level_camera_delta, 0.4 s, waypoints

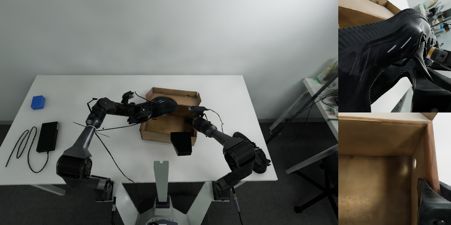R 182 930 548, 9 83 55, 99 -3 -11, 10. L -94 757 488, 78 58 23, 63 -71 -33, 9. Camera 1037, 2 84 55, 100 -2 0

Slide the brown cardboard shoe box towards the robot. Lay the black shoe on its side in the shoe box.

R495489475500501498530 L514509520524515508491
